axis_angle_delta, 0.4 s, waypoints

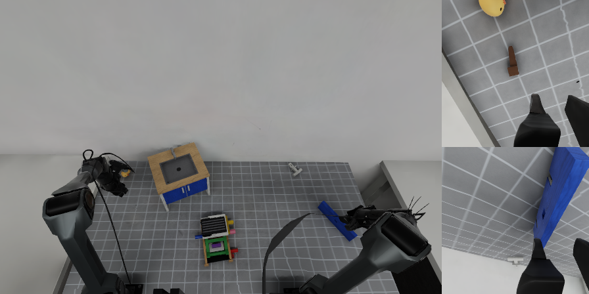R 285 -512 95, 43 26 -87, -54 84 -2, 39. L 387 414 76, 2 -1 -100, -41 -91 0, 31. Camera -78 -27 965, 63 1 -78, 1 -100 0

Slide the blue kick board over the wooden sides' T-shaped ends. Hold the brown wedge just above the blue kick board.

right position: -0.2 0.2 -0.2; rotation: 0.95 0.29 0.08 1.1; gripper: 4.0
left position: 5.6 3.0 -0.8; rotation: 0.01 0.06 1.00 13.0; gripper: 3.0
